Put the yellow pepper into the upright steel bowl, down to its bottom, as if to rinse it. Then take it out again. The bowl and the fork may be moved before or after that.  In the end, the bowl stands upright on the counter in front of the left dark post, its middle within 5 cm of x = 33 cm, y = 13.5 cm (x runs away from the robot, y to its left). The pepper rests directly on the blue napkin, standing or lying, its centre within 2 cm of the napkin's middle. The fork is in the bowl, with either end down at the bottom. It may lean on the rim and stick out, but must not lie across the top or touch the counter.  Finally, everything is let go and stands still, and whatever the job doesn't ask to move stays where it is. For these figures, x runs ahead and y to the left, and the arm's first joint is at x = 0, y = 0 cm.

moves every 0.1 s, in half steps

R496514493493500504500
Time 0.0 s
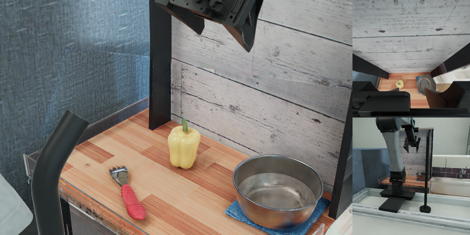C531 R516563400550567555573501432073

R495528485487498506500
R491552473474496511500
R487574464463494516500
R486592458456494520500
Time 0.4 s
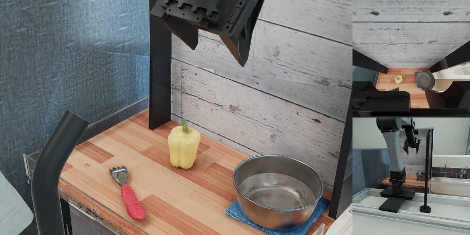C531 R514568396546574549575497434073

R487598457454492521500
R486600453453492519500
R485600452456492520500
R484590454462494517500
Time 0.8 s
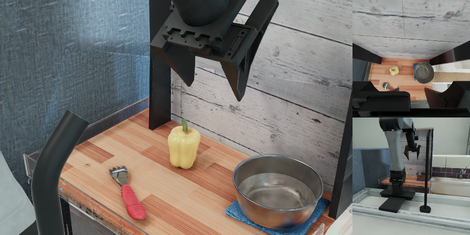C531 R513578392539585536577491437073

R483584457464496518500
R482574460466496517500
R482572460468496516500
R481568462470496515500
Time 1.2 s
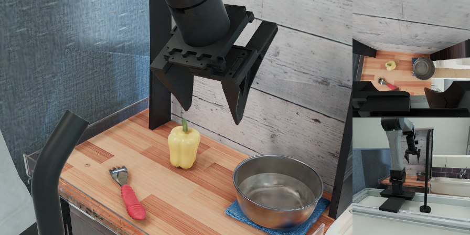C531 R512584389534590527579488439073

R482562464474498515500
R482552469478498513500
R481550471479498513500
R480550470479498513500
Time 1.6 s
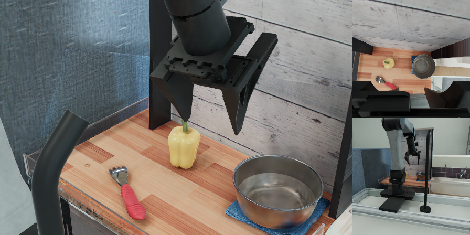C531 R512587387533592523579487440073

R479554468478498513500
R479556468476498514500
R480552470478498513500
R481546471481498512500
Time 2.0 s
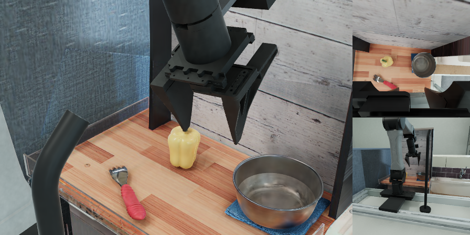C531 R512590386532593519579485441073

R482540473484498513500
R481536476486498512500
R481536476486498512500
R482536478486498512500
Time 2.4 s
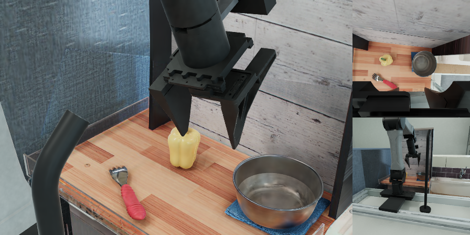C531 R511591385530594517580485442073

R487530482488498508500
R492518488494498505500
R497506495
hold
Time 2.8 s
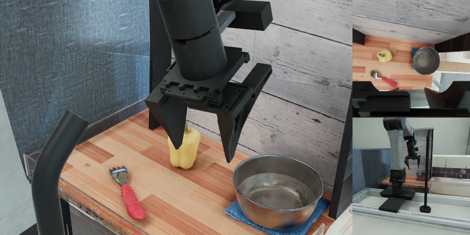C531 R510594383527595514581486443073

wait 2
R490500516505498497500
R480502532513494494500
R468502556525490487500
R462494571533490486500
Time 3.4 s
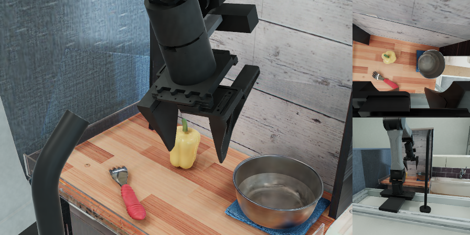C531 R507597388529594520584485447073

R465484560532494488500
R469484554530498492500
R473486549528498493500
R474488547525498492500
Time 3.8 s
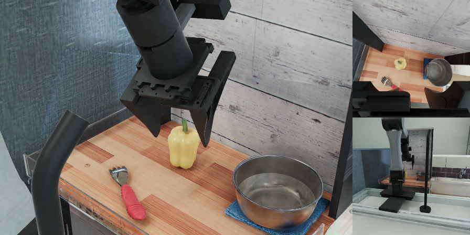C531 R502597396533589532586487450073

R477486538523498493500
R480486532520500495500
R487484522516502496500
R490484521516502496500
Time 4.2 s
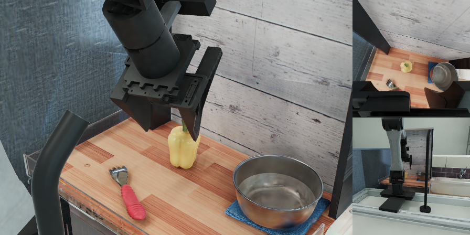C531 R499597400533586538587488452073

R493482521516502496500
R491482522515500495500
R490482525517500494500
R489484523517500494500
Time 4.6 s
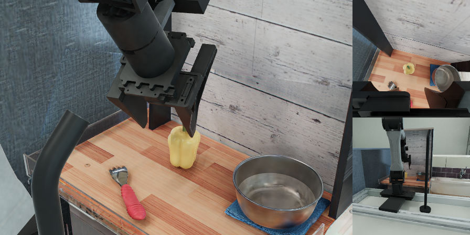C531 R498597402534584543587488453073

R491482518514502497500
R495482512512504496500
R498482510510504497500
R498482510510504497500
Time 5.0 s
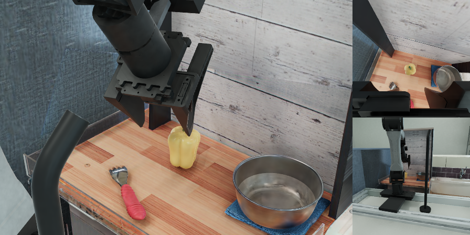C531 R497598403534583544587488453073

R500482509510504497500
R500482509510504497500
R500484509508502498500
R498492505
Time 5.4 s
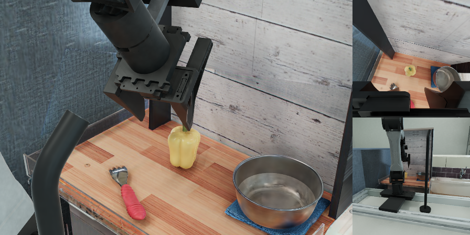C531 R497596404536581546587489451073

R499496503
hold
hold
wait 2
R510518515
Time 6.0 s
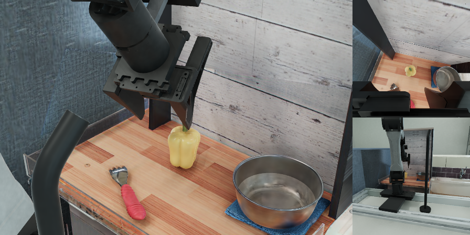C531 R497595405536580547587490451073

R517536530503500501500
R522564536498500505495
R520584526491500509495
R513576518491498509500
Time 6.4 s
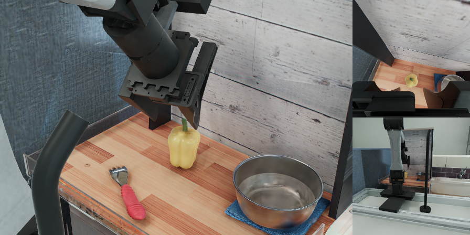C531 R501602412537578550586490451067

R512564514493500508500
R511554513494498505500
R509552509494498505500
R507546505494498505500
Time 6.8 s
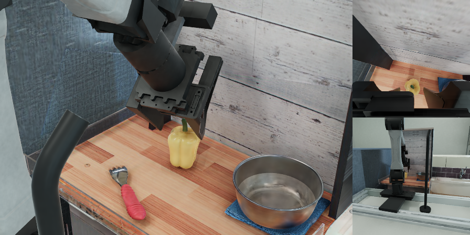C531 R503607416537578550586490451067

R505542502492498506500
R504540500492500506500
R505536502494500505500
R509532504496498504500
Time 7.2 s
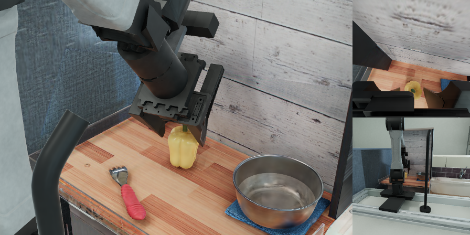C531 R503611417537579549586490451067

R508532503496498504500
R507530501496498504500
R504526500496498504500
R503522496496500504500
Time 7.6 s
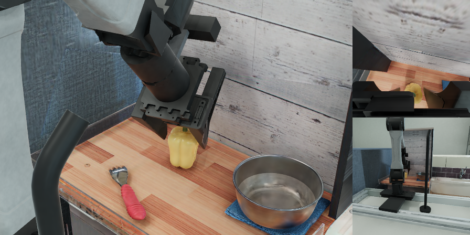C531 R504613418537579549586491451067

R503520496496500504500
R503518496496498504500
R503520496496498504500
R503520496496498504500
R503514496
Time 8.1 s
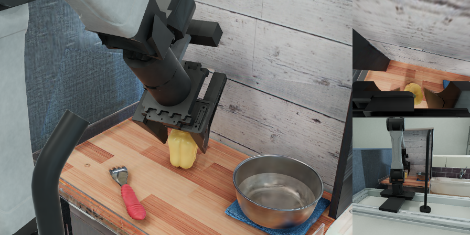C531 R504615417535580548586491450067

R502506499
hold
hold
hold
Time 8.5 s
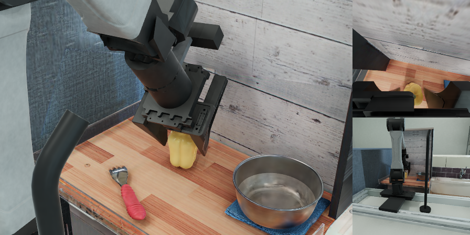C531 R504615417534581548587492451067

hold
hold
R501498502500500500465
R501498502500500500465
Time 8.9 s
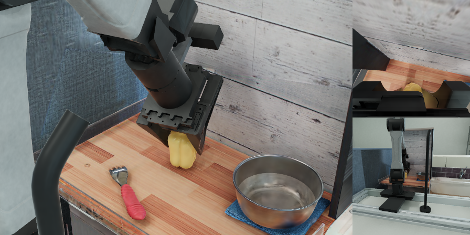C531 R504615417534581548587492451048

R501498502500502500479
R501498502500502500491
R501496502500502500492
R501498502500502500492
hold
R501476502
R501454502
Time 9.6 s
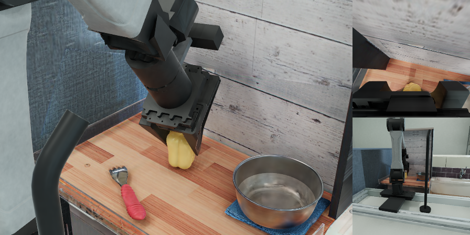C531 R504615416533583546587492452041

R504420507
R508390512509500496490
R521382507514500493490
R531390500516500492490
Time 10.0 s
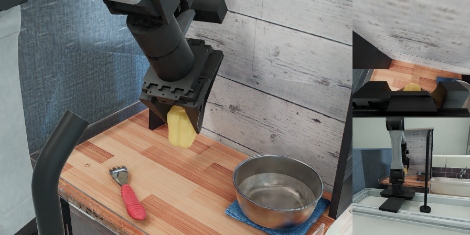C531 R505603416533583544587492451041

R524426495511500495490
R510458497509496496490
R499474503507494496490
R498476501505496497490
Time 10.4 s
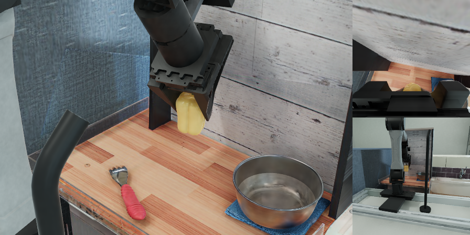C531 R507599415534582545586492450041

R498476501505496497490
R498476501507498496490
R501478502507498496490
R501486502
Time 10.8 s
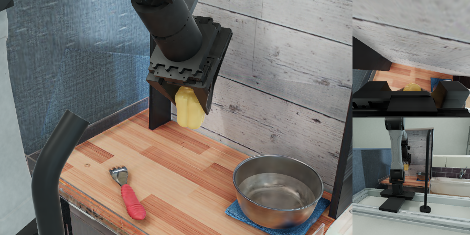C531 R507596415535581548587492451041

hold
hold
hold
R519502484500498500490
R537500470500496500490
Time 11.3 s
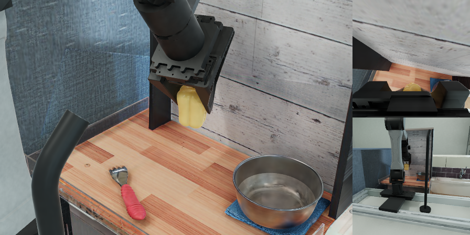C531 R509596414534581548587492451041

R554500455499492498490
R557500449497488499490
R555500448498484501490
R553500449498482501490
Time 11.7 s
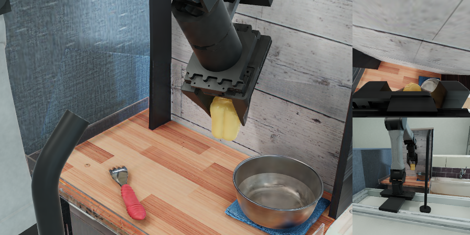C531 R520596405534581548587492452041

R554498451500480500490
R556494456500480500490
R538496477500482500490
R538508479500482500490
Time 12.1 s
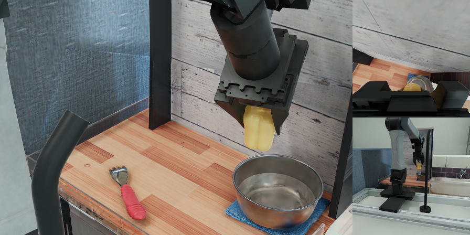C531 R529593396533580551589492456041

R545524469499484503490
R546530463497484504490
R534550474497488504490
R516560492497488504490
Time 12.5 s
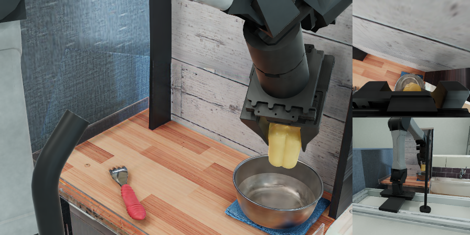C531 R537596391531579553591491460041

R503558501498490505490
R487570496496494509490
R483576493495496512490
R482578491493498513490
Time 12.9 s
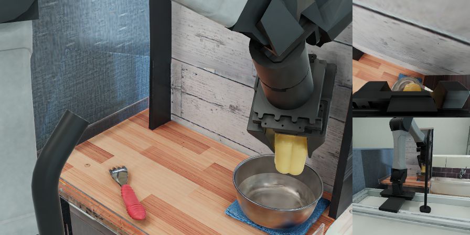C531 R539601392531578555592490463041

R482572491493500513490
R481564489494500510490
R481560489494500510490
R481560489495500512490
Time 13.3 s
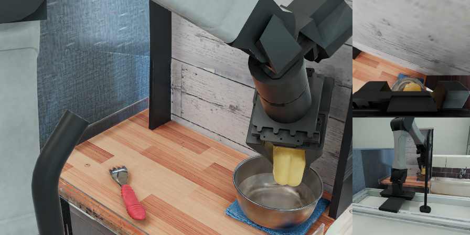C531 R539605392531578555592490463041

R481560489493500513490
R481558489493500513490
R481556489494500510490
R481552489494500510490
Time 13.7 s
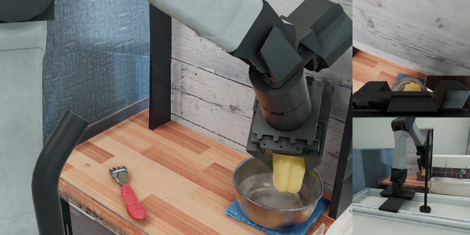C531 R539607392530578555593490463041

R479546490494500510490
R481544489494500510490
R481542489494500510490
R481540489494500510490
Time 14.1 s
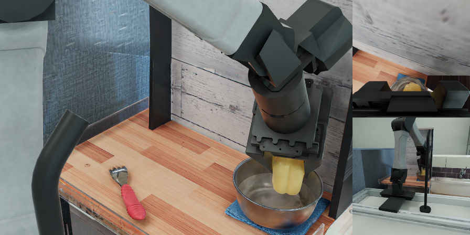C531 R539608392530578555593490463041

R481540489494500510490
R482534491494500510490
R491518496496500506490
R497506499
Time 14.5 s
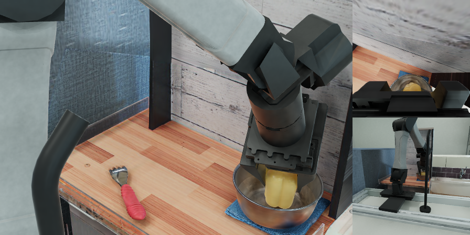C531 R537613391527580553593493464041

hold
hold
R498500501500500500516
R498500501500500500516
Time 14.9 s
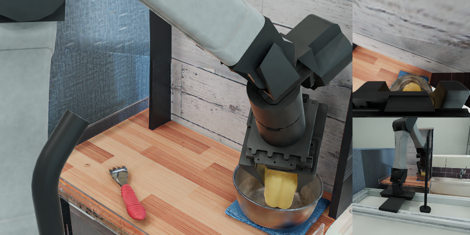C531 R537613391527581553593493464051

R497502499500500500512
R499500498
R500500500
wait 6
R499478498
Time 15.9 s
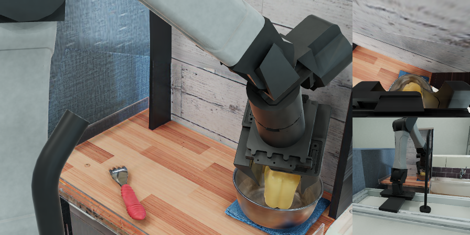C531 R536613391526581553593493464056

R499458498
R501416497
R515370504504502491500
R510360511500510482508
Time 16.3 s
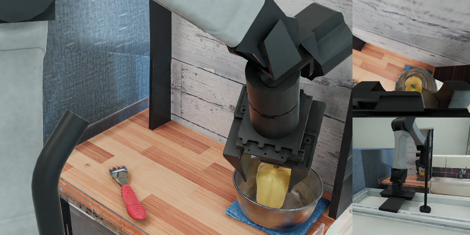C531 R532607388520585549593499464058

R492380511492520479508
R465430502480528487508
R459464498478532491500
R475476495482532491500
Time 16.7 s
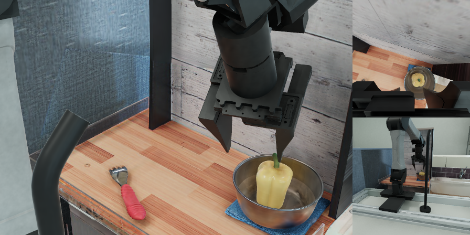C531 R525599390527588538590491458067

R479480488484532490505
R478484487485530492505
R478486487487526493500
R480488487490522494500
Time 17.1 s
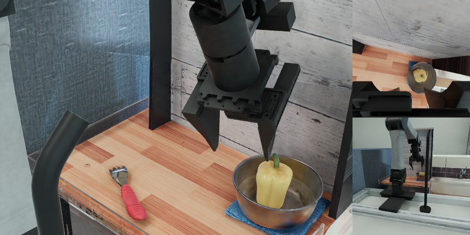C531 R522598389532591528585485450071

R480488487493520495500
R481490489494518496500
R480490492494516496500
R480490492494514496500
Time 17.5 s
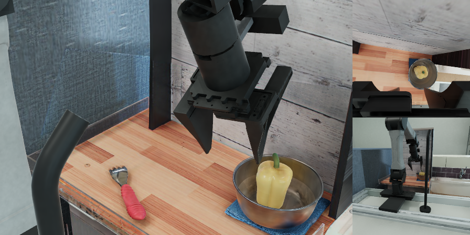C531 R519599388533592521582483446071

R483490493496512496500
R490488494498510496500
R495488494500508496500
R496486496501506497500
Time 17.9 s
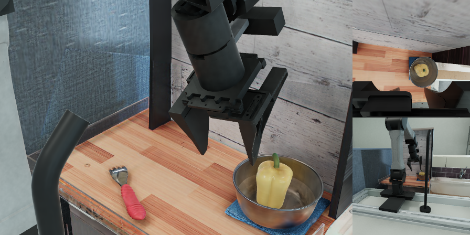C531 R518599388534592518581481444071

R496486497501506497500
R496486497501504497500
R498486501503504496500
R501488502
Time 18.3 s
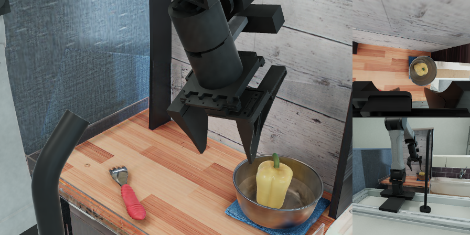C531 R517598387535592518579480442071

R500494500
hold
hold
hold
R502500504505492497500
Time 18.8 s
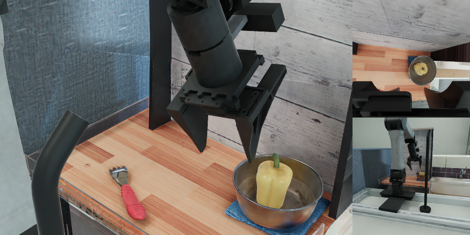C531 R517598387536592518579480442071

R504502504509486496500
R503510505515474495490
R502518504519464493490
R501524502520456495490
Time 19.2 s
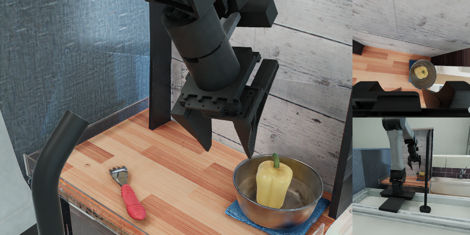C531 R518598388539587530583481448057

R501524502520452495494
R501526506521450494489
R498528510523448493493
R496532511523446493488
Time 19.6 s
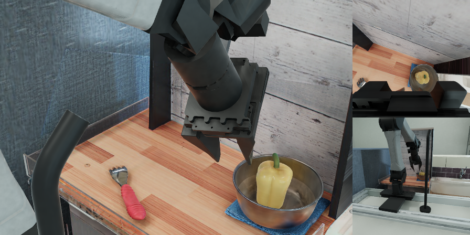C531 R520601388536580548591482463040

R497534513523444493494
R497538513521450494491
R498538514520456495500
R496540513514462497500
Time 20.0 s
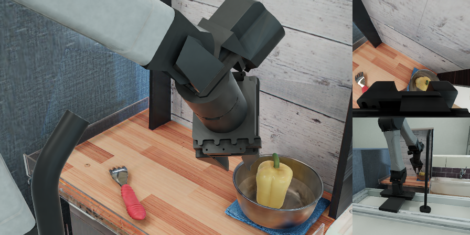C531 R521605390529572563596480479028

R491538509507472501500
R491538504504480503500
R495534503503488501500
R500536500501492502500
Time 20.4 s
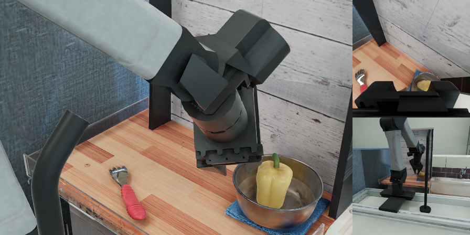C531 R521607391524570568597479486029

R498538496500494504500
R498540496498494505500
R498538496500496504500
R498532496
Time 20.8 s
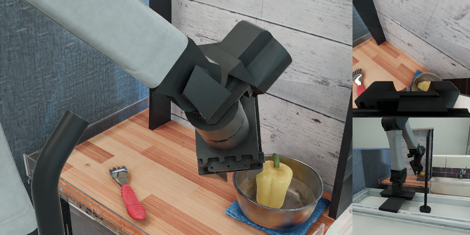C531 R521610391523569568597480487029

R496526493
R496522493
R497522495
R496522496
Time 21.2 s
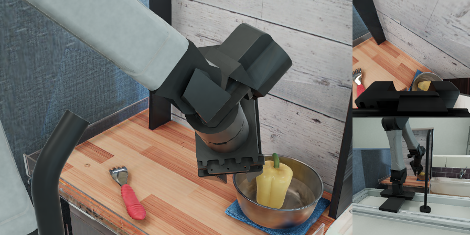C531 R521611391523569568597480487029

R497522495
R496518496
R499508498
hold
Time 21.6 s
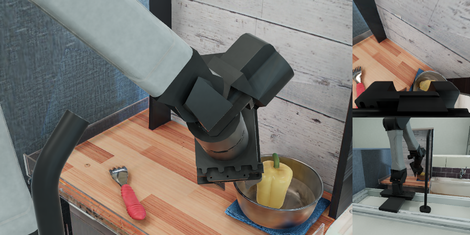C531 R520613391521570568598482488029

hold
hold
hold
R500500500498500501471
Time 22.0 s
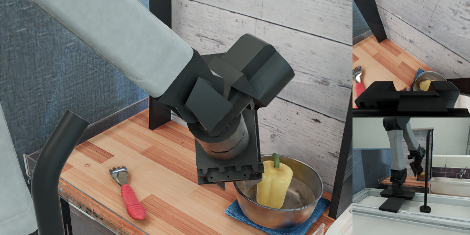C531 R520613391521570568598482489021

R500500500498500501471
R500500500499500498487
R502500499499500498495
R502500499500500500495
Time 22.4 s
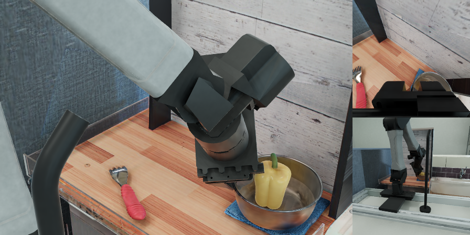C531 R520613391521570568598482489005

R502500499500500500495
R508488507501500497495
R515476513504500494495
R512458514503500496495
R507438514
R502422517503502496495
R497410521503502492495
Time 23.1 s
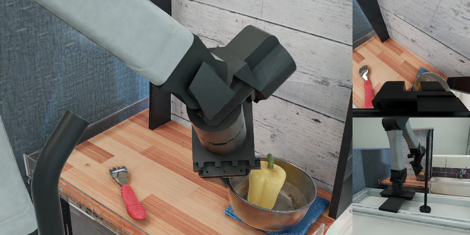C531 R518610390517574566599486490005

R508418525507502487495
R516434523509502487496
R519452515506504490496
R516460514504502491496
